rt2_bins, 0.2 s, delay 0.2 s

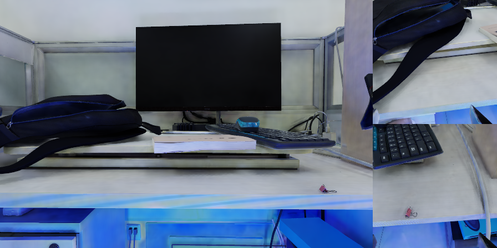R 264 -295 118, 90 -4 -44, -6 -100 -3, 88. L 265 269 138, 96 -11 -27, -11 -99 0, 84. Camera -35 -19 131, 100 1 -4, 0 -100 0

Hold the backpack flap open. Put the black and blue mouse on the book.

0 165 142 136 127 138 128 0 152 128 129 172 122 130 65
